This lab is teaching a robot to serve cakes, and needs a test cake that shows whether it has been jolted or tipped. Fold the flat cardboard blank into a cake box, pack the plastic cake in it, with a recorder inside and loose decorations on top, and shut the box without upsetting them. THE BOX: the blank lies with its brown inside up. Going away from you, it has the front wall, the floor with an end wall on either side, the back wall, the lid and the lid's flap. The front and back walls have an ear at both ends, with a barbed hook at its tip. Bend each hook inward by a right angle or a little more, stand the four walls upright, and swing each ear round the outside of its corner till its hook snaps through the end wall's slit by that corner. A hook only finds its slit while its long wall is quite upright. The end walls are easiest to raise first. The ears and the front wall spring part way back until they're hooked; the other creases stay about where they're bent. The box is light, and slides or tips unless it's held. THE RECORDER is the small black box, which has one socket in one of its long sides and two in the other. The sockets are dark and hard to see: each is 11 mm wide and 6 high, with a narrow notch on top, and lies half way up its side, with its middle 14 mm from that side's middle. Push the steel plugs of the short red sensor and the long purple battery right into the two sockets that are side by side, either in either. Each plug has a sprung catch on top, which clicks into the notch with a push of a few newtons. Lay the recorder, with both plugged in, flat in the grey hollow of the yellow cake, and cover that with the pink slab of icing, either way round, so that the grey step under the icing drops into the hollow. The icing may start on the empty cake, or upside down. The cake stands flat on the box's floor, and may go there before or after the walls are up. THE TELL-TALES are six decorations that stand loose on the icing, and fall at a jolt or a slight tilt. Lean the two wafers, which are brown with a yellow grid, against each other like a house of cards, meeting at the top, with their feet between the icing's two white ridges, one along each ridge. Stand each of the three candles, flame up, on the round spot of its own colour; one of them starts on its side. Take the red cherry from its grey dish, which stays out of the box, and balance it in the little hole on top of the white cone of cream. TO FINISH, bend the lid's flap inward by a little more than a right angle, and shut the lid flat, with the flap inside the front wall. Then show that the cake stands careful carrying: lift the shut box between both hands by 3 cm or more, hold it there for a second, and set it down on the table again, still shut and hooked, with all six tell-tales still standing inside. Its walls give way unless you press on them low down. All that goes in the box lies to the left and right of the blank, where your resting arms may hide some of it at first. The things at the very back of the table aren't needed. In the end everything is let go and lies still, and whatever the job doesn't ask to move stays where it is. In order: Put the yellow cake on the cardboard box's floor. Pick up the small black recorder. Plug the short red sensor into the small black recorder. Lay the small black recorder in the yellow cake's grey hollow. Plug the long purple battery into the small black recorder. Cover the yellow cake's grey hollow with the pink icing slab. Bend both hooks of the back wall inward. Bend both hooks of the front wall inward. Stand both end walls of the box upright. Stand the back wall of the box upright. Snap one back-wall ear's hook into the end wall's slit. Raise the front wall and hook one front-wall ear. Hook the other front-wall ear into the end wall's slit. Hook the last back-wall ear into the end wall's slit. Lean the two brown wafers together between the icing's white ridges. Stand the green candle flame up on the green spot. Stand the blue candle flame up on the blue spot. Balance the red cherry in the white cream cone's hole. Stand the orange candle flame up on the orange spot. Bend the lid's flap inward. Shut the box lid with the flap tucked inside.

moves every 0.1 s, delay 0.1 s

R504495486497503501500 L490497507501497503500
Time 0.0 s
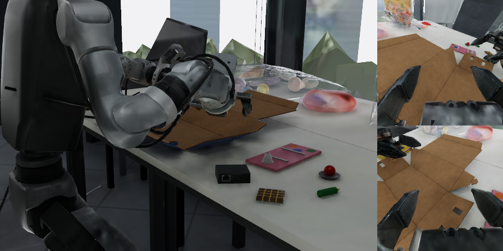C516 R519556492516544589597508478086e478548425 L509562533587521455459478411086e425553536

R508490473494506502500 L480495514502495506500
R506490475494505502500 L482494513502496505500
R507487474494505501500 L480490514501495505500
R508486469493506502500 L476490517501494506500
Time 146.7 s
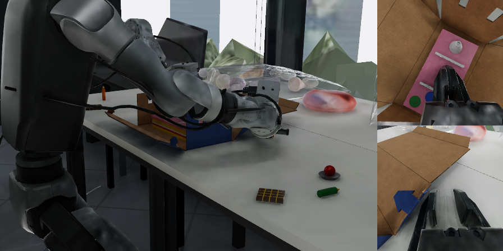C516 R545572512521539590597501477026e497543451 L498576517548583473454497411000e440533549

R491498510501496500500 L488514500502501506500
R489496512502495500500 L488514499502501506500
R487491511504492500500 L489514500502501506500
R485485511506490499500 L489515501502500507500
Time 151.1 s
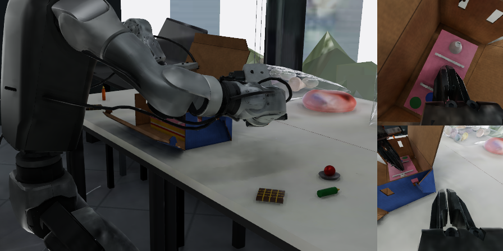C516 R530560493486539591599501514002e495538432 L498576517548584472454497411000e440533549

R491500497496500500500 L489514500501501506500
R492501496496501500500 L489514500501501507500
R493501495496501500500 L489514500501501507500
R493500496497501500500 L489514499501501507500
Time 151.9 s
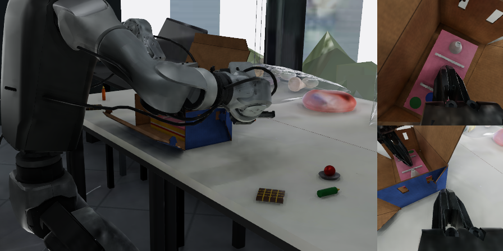C516 R524560493486546587599501515000e493535426 L498576517548583472454497411000e440533549

R503499497 L489514500502501507500
R503499497 L489514500501501507500
R503499497 L489514500502501506500
R503499497 L489514499501501506500
R503499497 L489514500502501506500
R503499497 L489514500502500506500
R503500498 L489514500502500506500
R502500498 L489514500501500506500
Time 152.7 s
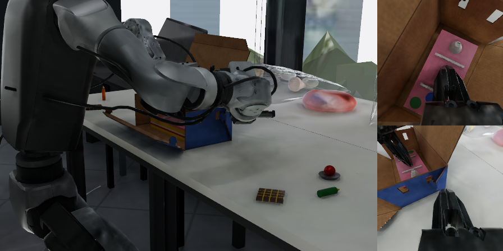C516 R524560492487546588599501515000e493535426 L498576517548584473454497411000e440533549

R501500499 L489514499501501507500
R501500499 L489514499501501507500
L489514500501501507500
L489514500501501506500
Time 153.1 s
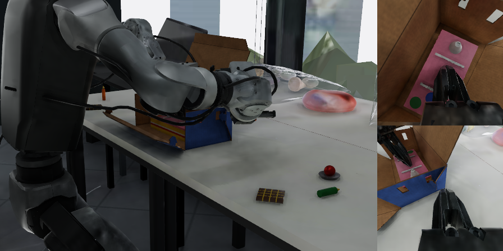C516 R525560492487546588599501514000e493535426 L498576517548584473454497411000e440533549

L489514500501501506500
R497500504 L489514499501501506500
R493501508500500501500 L489514500502501506500
R490500511 L489514500502501506500
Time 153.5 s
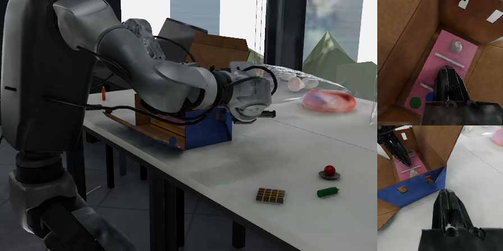C516 R524560493488547588599501514000e493535426 L498576517548583472454497411000e440533549

R488501511 L489514500502501507500
R488501510501499502500 L489514500502501507500
R488501508 L489514500502501507500
R488500506 L489514500501501506500
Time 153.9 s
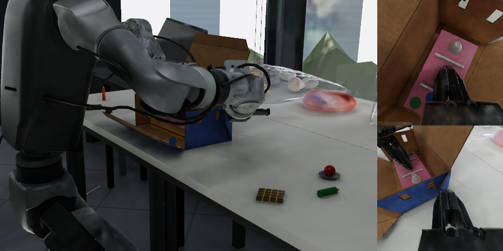C516 R522560495489547588599501512000e493535426 L498576517548584473454497411000e440533549

R488500507502498501500 L489514500501501506500
R489499507502497501500 L489514499501501506500
R490498507502497501500 L489514500502501506500
R489498508502497501500 L489514500502501506500
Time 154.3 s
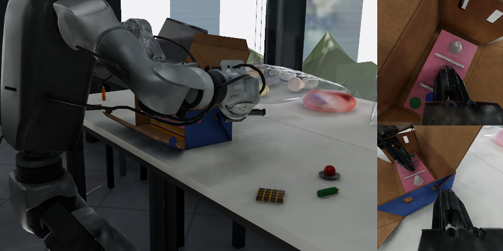C516 R521560496488546588599501512000e492535426 L498576517548583472454497411000e440533549

R488497509502497502500 L489514500502501506500
R489497508502497502500 L489514500502500507500
R489497507503496502500 L489515500502500507500
R491498506503496501500 L489514500502501507500
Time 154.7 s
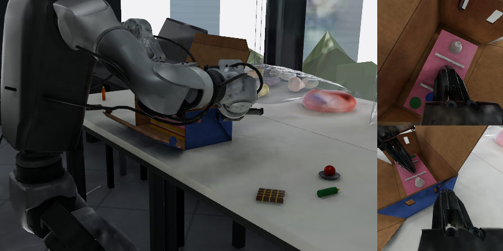C516 R519560497488546588599502512000e492535426 L498576517548584473454497411000e440533549

R493498504502497501500 L489514500501501506500
R493499504502497501500 L489514500501501506500
R493498505502497501500 L489514499501501506500
R497500501501498500500 L489514500501501506500
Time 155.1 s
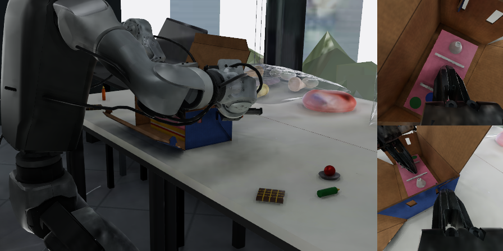C516 R519559497488546588599502513000e492535426 L498576517548583473454497411000e440533549

R500501498500499500500 L489514500502501506500
R505502492499500499500 L489514500502501506500
R509503488 L489514500502501507500
R509502489 L489514500502501507500
